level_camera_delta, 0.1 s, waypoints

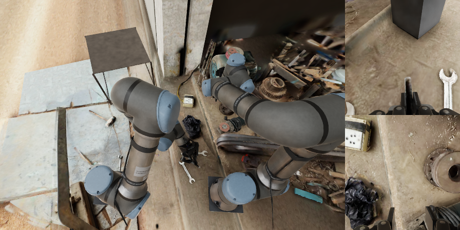R 300 883 624, 0 100 0, 100 0 7, 45. L 151 1072 291, 47 72 -52, -74 0 -67, 13. Camera 1073, 1 87 50, 100 -2 0

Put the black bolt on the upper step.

R501500500501500500499 L500505500501501500487
